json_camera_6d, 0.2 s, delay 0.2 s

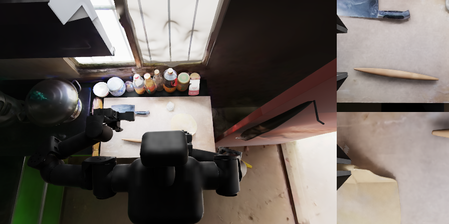R 97 168 1202, 6 10 99, 0 -100 10, 10. L -278 72 1035, 11 29 95, 3 96 -29, 56. Camera 1264, -1 -29 -96
{"right": {"position": [0.097, 0.168, 1.202], "rotation": [-0.998, 0.007, 0.063, -0.001, -0.995, 0.097], "gripper": 0.010}, "left": {"position": [-0.278, 0.072, 1.035], "rotation": [0.993, -0.059, -0.100, 0.027, 0.955, -0.294], "gripper": 0.056}}

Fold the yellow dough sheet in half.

{"right": {"position": [0.098, 0.181, 1.211], "rotation": [-0.999, -0.003, 0.050, 0.008, -0.995, 0.100], "gripper": 0.007}, "left": {"position": [-0.278, 0.072, 1.035], "rotation": [0.993, -0.059, -0.100, 0.027, 0.955, -0.294], "gripper": 0.054}}
